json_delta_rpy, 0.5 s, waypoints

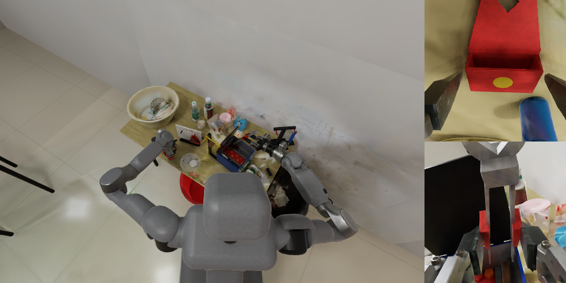R 572 -131 215, 62 76 -18, 75 -65 -15, 37. L 582 384 15, 29 17 -94, -49 87 0, 84. Camera -101 48 1292, 51 2 -86, 2 -100 -1

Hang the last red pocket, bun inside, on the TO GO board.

{"right": {"position": {"x": 0.0, "y": -0.1, "z": 0.2}, "rotation": {"roll": 0.1, "pitch": -0.1, "yaw": 0.0}, "grip": 0.38}, "left": {"position": {"x": 0.2, "y": -1.1, "z": -0.7}, "rotation": {"roll": 0.0, "pitch": -0.1, "yaw": 0.2}, "grip": 0.62}}
